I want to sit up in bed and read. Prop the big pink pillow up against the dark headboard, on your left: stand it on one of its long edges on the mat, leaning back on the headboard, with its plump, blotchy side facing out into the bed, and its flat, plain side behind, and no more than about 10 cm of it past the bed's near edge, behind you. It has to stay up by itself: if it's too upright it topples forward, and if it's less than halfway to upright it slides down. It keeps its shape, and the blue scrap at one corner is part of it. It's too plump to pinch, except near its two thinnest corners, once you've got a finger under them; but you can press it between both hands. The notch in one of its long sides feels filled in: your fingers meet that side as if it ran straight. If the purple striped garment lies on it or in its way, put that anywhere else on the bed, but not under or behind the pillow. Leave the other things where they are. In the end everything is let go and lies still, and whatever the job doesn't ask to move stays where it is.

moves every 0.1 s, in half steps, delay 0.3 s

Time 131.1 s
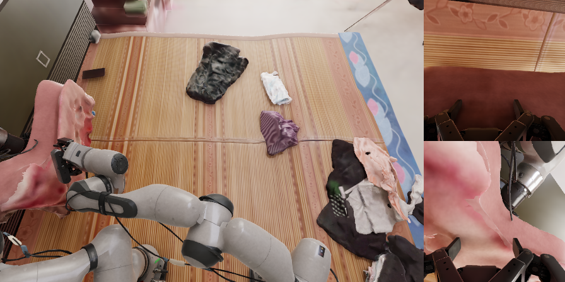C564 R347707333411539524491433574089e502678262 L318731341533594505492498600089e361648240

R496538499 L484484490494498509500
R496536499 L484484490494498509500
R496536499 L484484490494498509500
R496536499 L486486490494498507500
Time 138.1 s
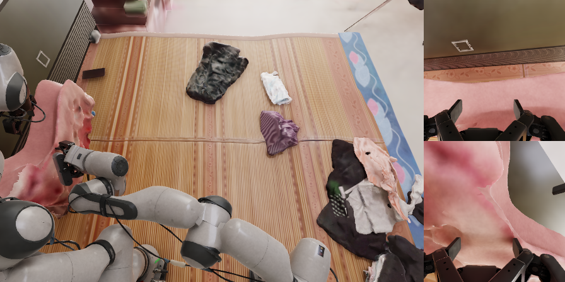C564 R346712333411540524489433573089e501681262 L324684354460591488505516599089e395621250

L484522490500494502500
L484522490500494502500
L484522490500494502500
L484522490500494502500
L484522490500494502500
L484522490500494502500
L484522490500494502500
L471522491499494504500
L461522490500494506500
R511508497 L445522490500494508500
R522518493 L435524490500496508500
R527544482494502500500 L428526490500496508500
R528564472488502499500 L428528492500498506500
R521582464482502500500 L430530493499498506500
R518590461479504501500 L431530495499500504500
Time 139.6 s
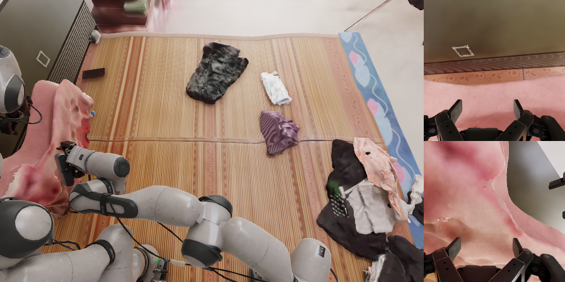C564 R347713333411538524491433573089e502680263 L319684353456589488504515599089e394621250

R513576472482504500500 L445530497
R512580478481506501500 L447532497500500502500
R510586484481508503500 L447532499
R509580490483508504500 L451532498498500500500
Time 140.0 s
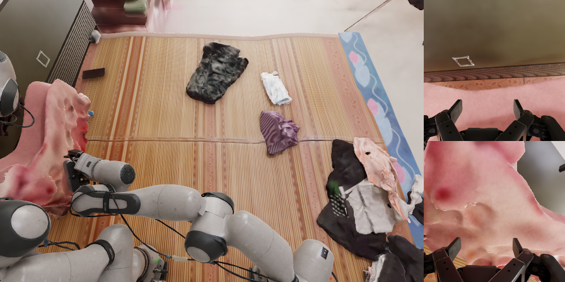C564 R349724326411540521492439579089e503678265 L311684353451587489504514599089e392622250

R510588492481508503500 L451534500498500500500
R510594494479510503500 L448536501498502501500
R510582500481510503500 L452534500
R511588499481510503500 L454534503500500500500
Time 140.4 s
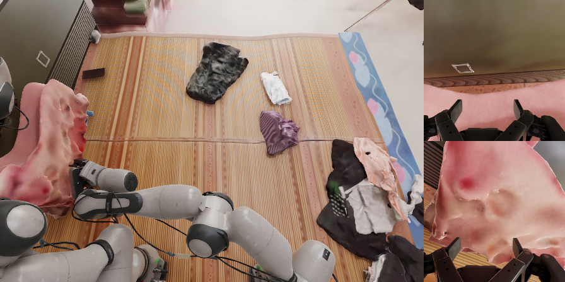C564 R350734320411541519493447584089e504680267 L305684352449585490504514599089e390623250

R510590500481510503500 L454534503500500500500
R511580507484510504500 L460534502
R509578513487510503500 L464534503
R507574520489510503500 L468532504499500498500
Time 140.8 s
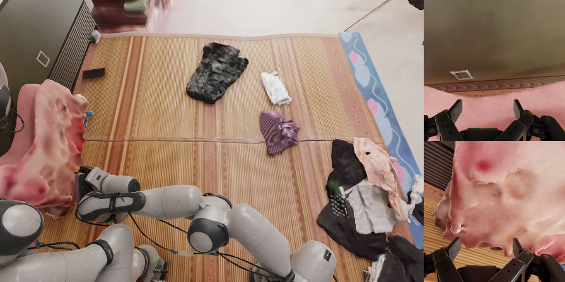C564 R350744315411542516496456590089e504686268 L299685352446584491505514599089e388624250

R506568524491510502500 L470532505
R505562528493510502500 L472532505499500498500
R502556533498508501500 L476530506
R499550537500508502500 L480530507
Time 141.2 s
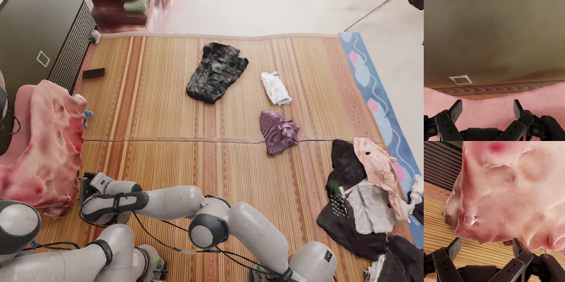C564 R351753310411542514497463593089e504691269 L295686351445583491505514599089e386625250

R497546536501508502500 L482528506499500498500
R496544534501506502500 L484528506
R494544533501506502500 L486528507
R496546534 L486528507
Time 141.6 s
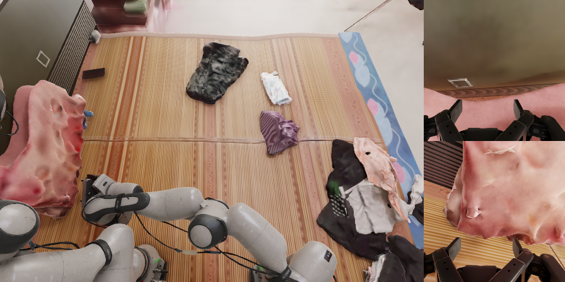C564 R351758310411543514499466594089e503695268 L292687351444582492506514599089e385626250

R497542536e490554473 L486526507
R501536535 L488526507
R504534534 L490526508
R507532531 L492526508
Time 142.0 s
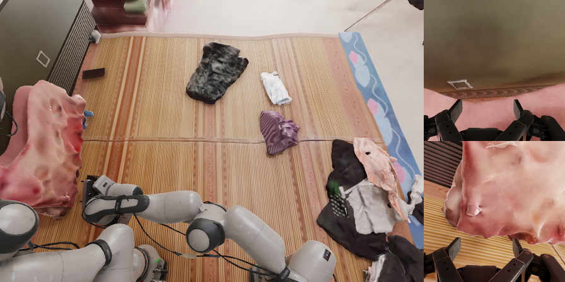C564 R349760310410542515500466594089e502699265 L291687351443582492506514599089e385627250

R507528531 L492526508
R507526531 L492526508
R505524528 L492526508
R504514526 L492526508
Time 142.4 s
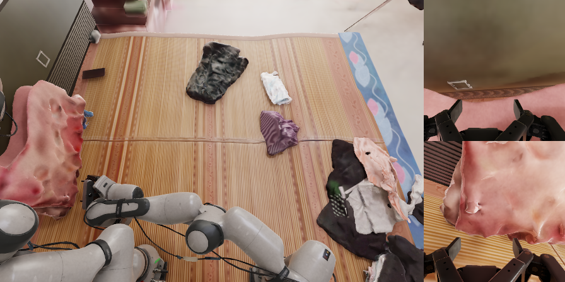C564 R349761311410541515500465594089e502701264 L291687351443582492506514599089e384627250

R501500521 L492526506
R499492514 L492524506
R498490508 L492524506
R500494502 L492524506
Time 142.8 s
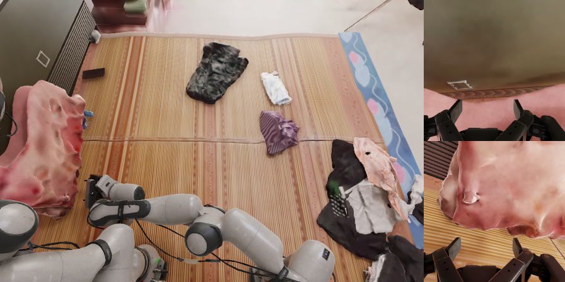C564 R350766313411542517501465594089e502704263 L291688351443582492506514599089e384627250

L492524506
R503502497 L492524506
R503502497 L492524506
R503502497 L492524506
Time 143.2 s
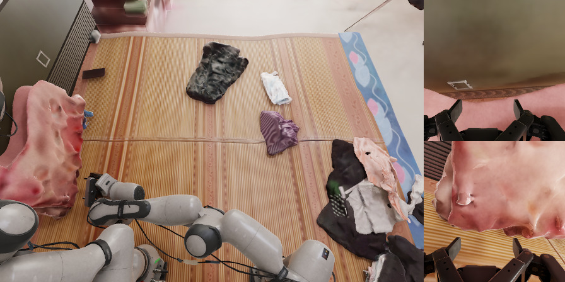C564 R349764315411541517502465594089e501705262 L291688351443582492506514599089e384627250

R503502497 L492524506
R503502497 L492524506
L492524506
L492524506
L492524506
R501496502 L492524506
R500494502 L494524507
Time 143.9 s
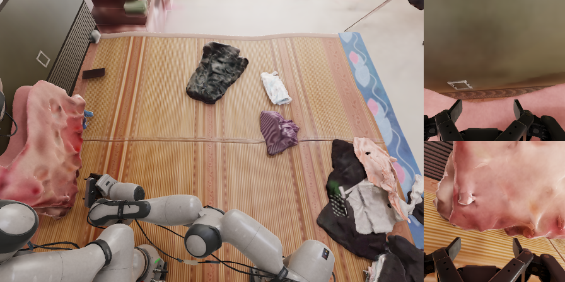C564 R349765314411541517502465594089e501705262 L291688351443582492506514599089e384627250

R500494500 L494524507
R500494500 L494524507
R500496500 L494524507
L494524507
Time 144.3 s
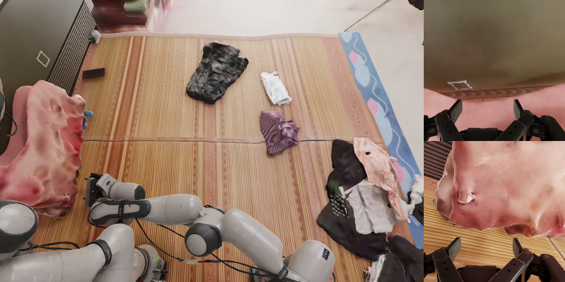C564 R350765314411542517502466594089e502705263 L291688351443582492506514599089e384627250

L494524507
L494524507
L492524506
L494524507
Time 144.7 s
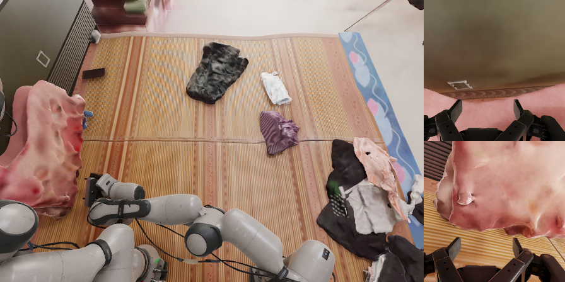C564 R349765314411541517502466594089e502704263 L291688351443582492506514599089e384627250

L494524507
L494524507
L482526508500500498500
L469528507500502500500
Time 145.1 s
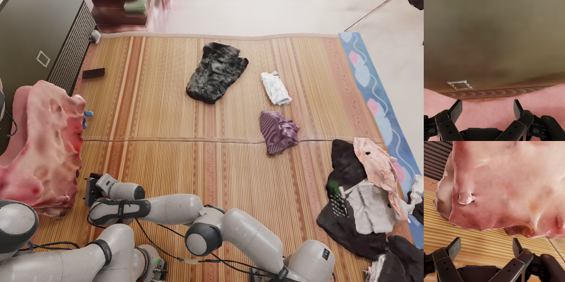C564 R350765314411541517502465594089e502704263 L291688351443582492506514599089e384627250

L461528507
L457526508
L461514507
L465504508
L473472508
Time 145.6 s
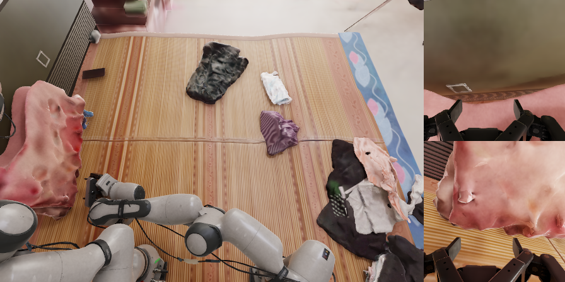C564 R350765314411541517502465594089e502704263 L287688351442581493507514599089e383628250

L479440509
L526416504
L570402499
L593408492
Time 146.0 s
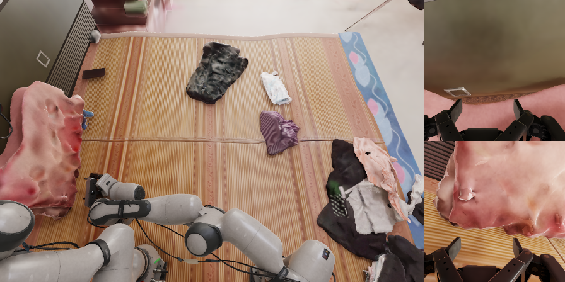C564 R350765314411541517502465594089e502704263 L285688351443582493508513599089e382629250

L593414482497494505500
L587428472496494507500
L557450469496492507500
L557462469498490508500
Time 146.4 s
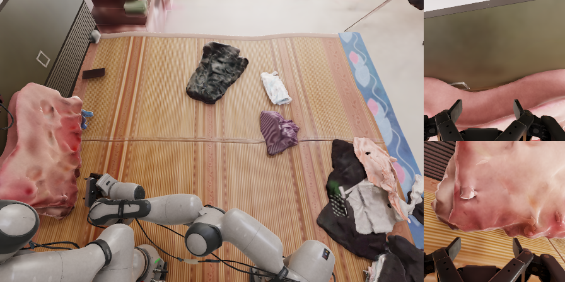C564 R350765314411541517502465594089e502704263 L297677355444583496510511599089e387625250

L562466474500490508500
L575464482501490511500
L551466484503490511500e589470500
L549466485502490515500e609472511
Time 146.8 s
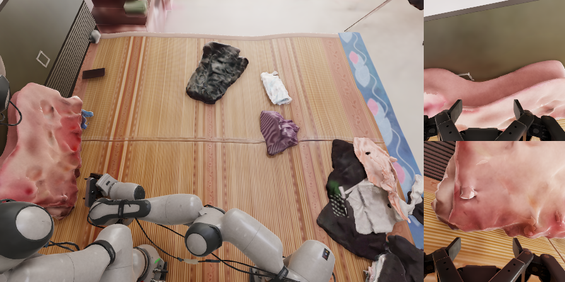C564 R350765314411541517502465594089e502704263 L307672354443582495510513599089e397620249

L530478489503492513500
L543476492505492514500e540488481
L532464489504494516500e512492470
L553456495506494518500e469496443
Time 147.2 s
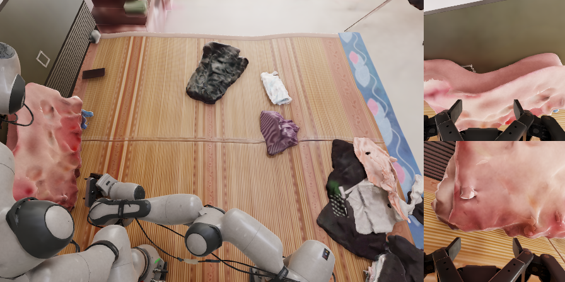C564 R350765314411541517502465594089e502704263 L318672354443582494508513599089e410615249

L551460500507496514500e444500435
L573466506511494513500e425500421
L591472508515494516500e413502412
L605472508516492518500e405502408
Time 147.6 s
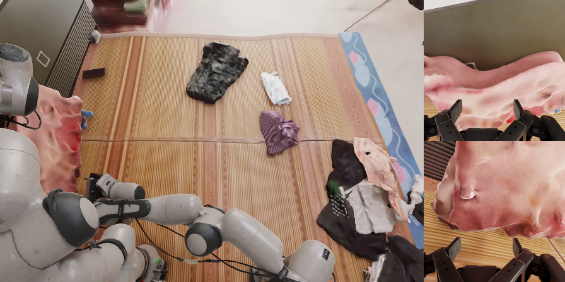C564 R350765314411541517502465594089e502704263 L323671352439579492506515599089e420614251

L592470502514492518500e400504413
L594466497514492520500e394506414
L585464488512490519500e386506420
L580464485512490519500e380508429
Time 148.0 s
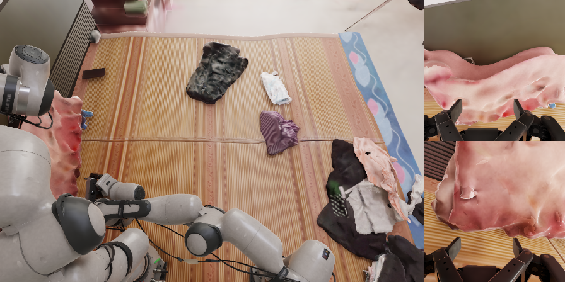C564 R350765314411541517502465594089e502704263 L333672355437577494505512599089e424613249

L555466485510490517500e369510438
L555466487510490517500e367510448
L558466490510490517500e365510456
L566468492510490519500e367508465
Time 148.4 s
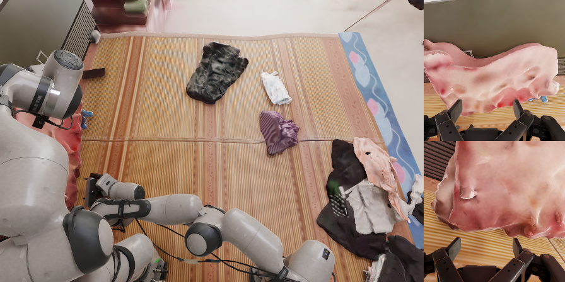C564 R350765314411541517502465594089e502704263 L350673357431573497504508600089e429612244

L555466493510490517500e366508468
L547464493511490515500e366508475
L537464493509490513500e367508481
L529464491509492513500e368508483
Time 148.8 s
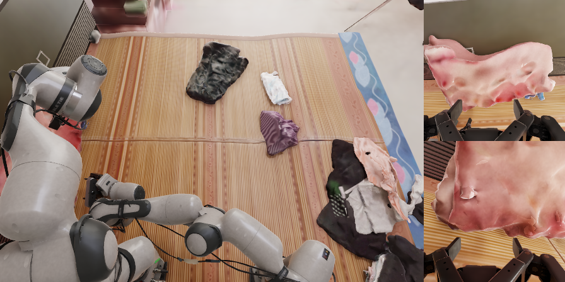C564 R350765314411541517502465594089e502704263 L360673357428569497502507600089e431612242

L524464494509492513500e369508488
L518464492510492511500e370506490
L512462493508492510500e370506492
L508462492508492510500e372506493
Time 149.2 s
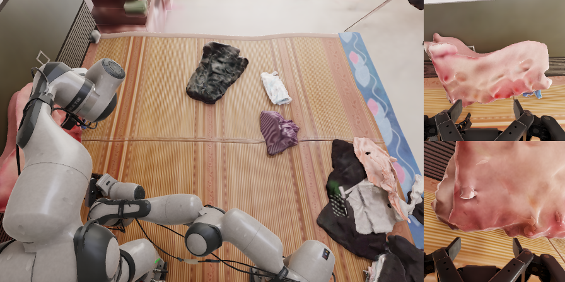C564 R350765314411541517502465594089e502704263 L368674358425566497501505600089e432612241

L506462493508492510500e373506495
L506464493508492508500e375506498
L505464495508492508500e377506498
L501464494508492508500e377506498
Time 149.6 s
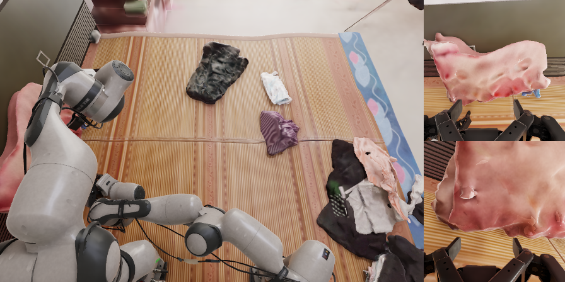C564 R350765314411541517502465594089e502704263 L373674358423564498500504600089e432612241

L495462495508494508500e377506498
L491464496507494506500e376506500
L487464495507494506500e376506500
L487464495507494506500e376506500
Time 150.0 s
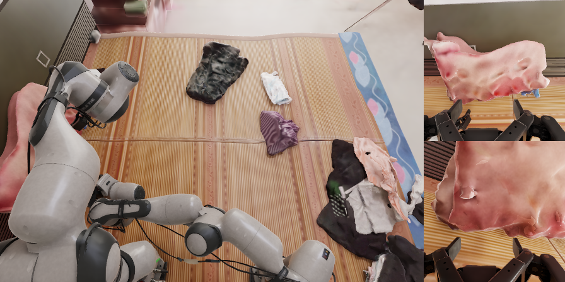C564 R350765314411541517502465594089e502704263 L375674358423563498500503600089e433612241

L487464495507494506500e376506500
L491466496505494505500e376506500
L496474499503496503500e377506504
L500484502e377506506
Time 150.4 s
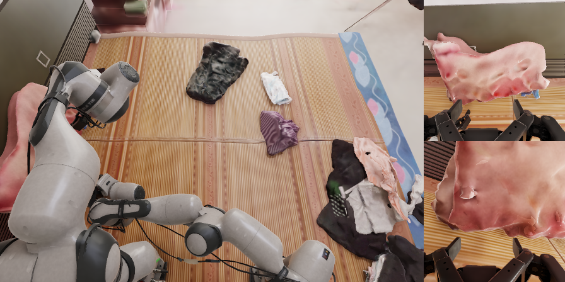C564 R350765314411541517502465594089e502704263 L374673358422563498499503600089e433612241

L497494503e376506510
L493500502e376506510
L493504502e376506510
L493504502e376506510
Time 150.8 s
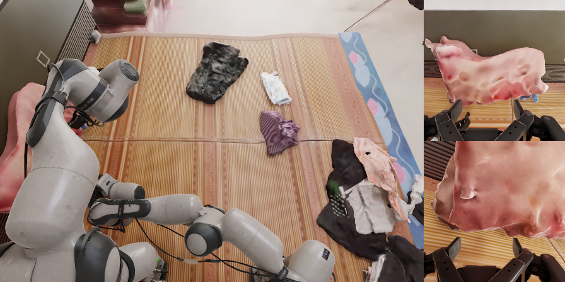C564 R350765314411542517502465594089e502704263 L374669357421561498498500600089e433612239

L495504503e376506510
L495504503e376506510
L497504503e376506510
Le376506508
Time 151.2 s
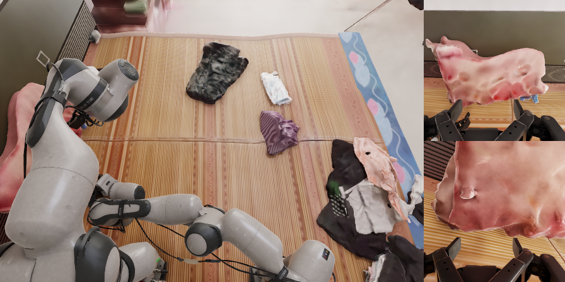C564 R350765314411542517502465594089e502704263 L374669357421561498497500600089e433612240

Le379506507
Le379506505
Le380506503
Le380506503
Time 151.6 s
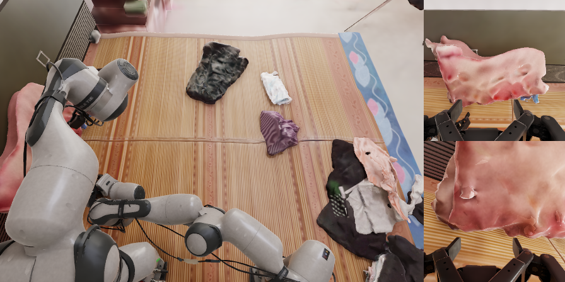C564 R350765314411542517502465594089e502704263 L373669357421562497497501600089e432612240

Le380506503
Le380506503
Le380506503
L504498501e380506503
L504498501e380506503
R527492507 L504498501
R556486516 L504500499
R581482520498500500500 L504500499
R569480513
R572472510494496500500
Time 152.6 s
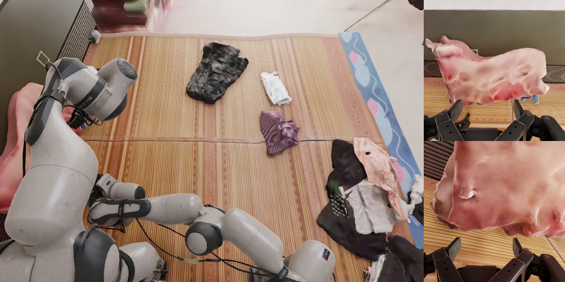C564 R351765315411541519503465594089e503704265 L373669357421562497497501600089e432612240

R577464507490498500500
R584458509485500500500
R567462502489498501500
R573462506487500501500
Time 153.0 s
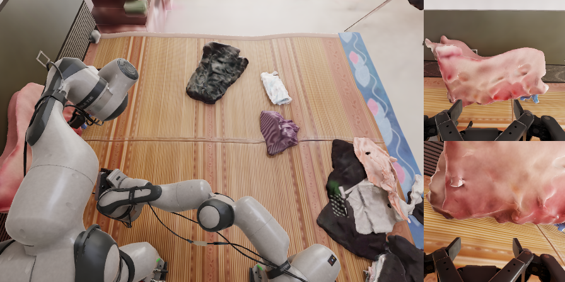C564 R362764322412543520507470595089e513699280 L374669358421562497497501600089e432612240

R578462509484504500500e577440563
R587460514480508499500e582434560
R570462507484504500500
R576464511484506500500
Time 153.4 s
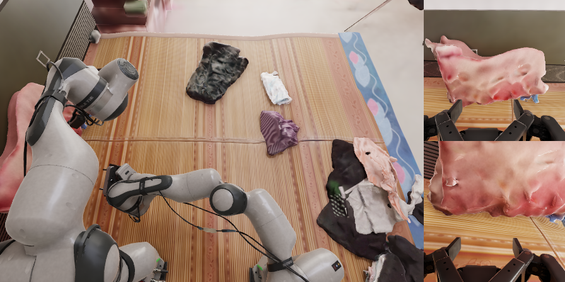C564 R371761325412543519509475596089e521696289 L374669358421562497497501600089e432612240

R582466517482508500500
R586464519480508499500
R571464512482506500500e565436529
R565460510484506500500
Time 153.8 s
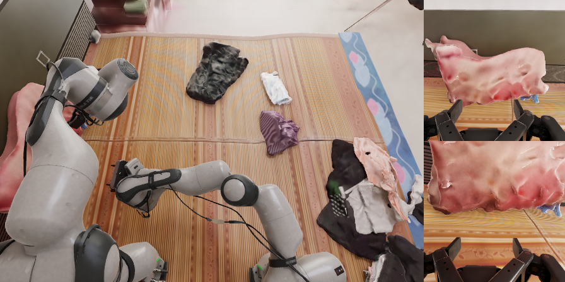C564 R380758329413544520514483598089e530691295 L373669357421562497497501600089e432612240

R555464503484504500500
R549470500485504500500
R545476501488502499500
R541478500490502500500
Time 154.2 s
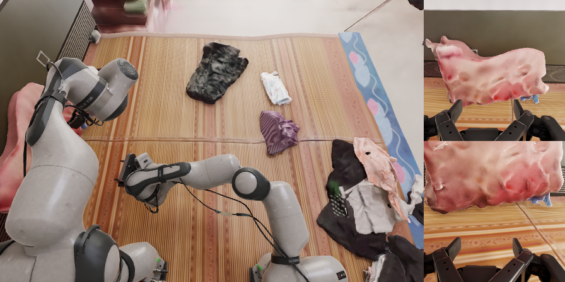C564 R391754334414546521519492598089e539686300 L374669357421561497497501600089e432612240

R533476498490500500500
R528474497492500500500
R524474496492500500500
R522472493492500500500
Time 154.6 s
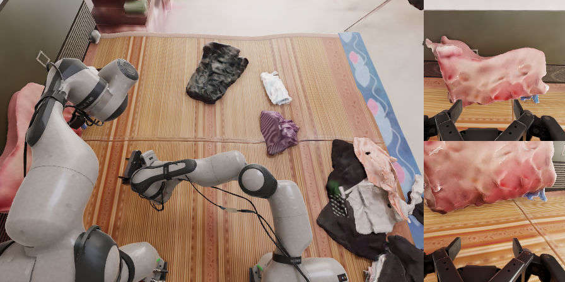C564 R396753336414547521522496598089e543683301 L374669357421561497497501600089e432612240

R522472495491500502500
R516472492493498502500
R513474491494498500500e517462498
R507478489e511464497
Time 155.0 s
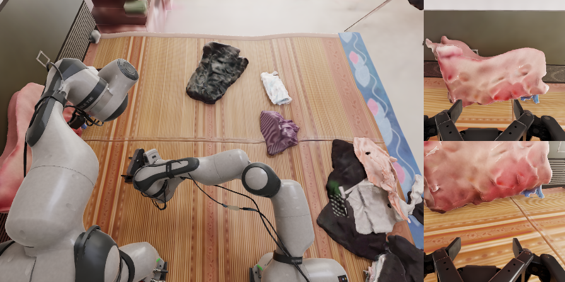C564 R399753338415548521523498597089e546682302 L374669357421561497497501600089e432612240

R505478489
R505480489
R504482491
R506486493
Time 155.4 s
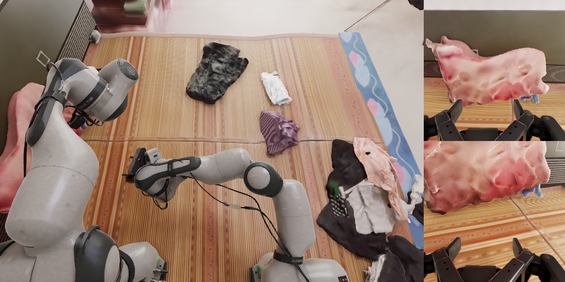C564 R400752338415548521524500597089e547681302 L374669357421561497497501600089e432612240

R507490496
R505496497
hold
hold
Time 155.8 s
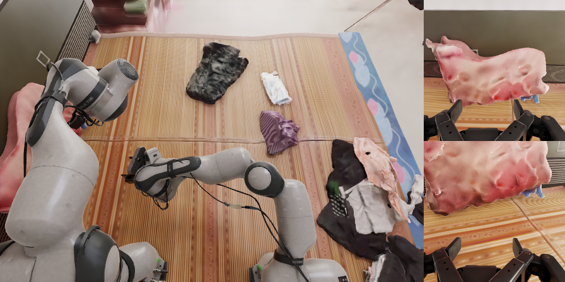C564 R400750337415548520523501597089e547678302 L374669357421561497497501600089e432612240

R496502499
R496500501
R496498501
R495498503
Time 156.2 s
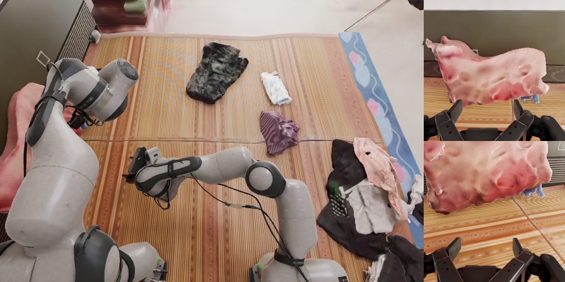C564 R401750337415549519523502597089e548676302 L374669357421561497497501600089e432612240

R496500501
R496500501
R496502501
R498502501
R498502501
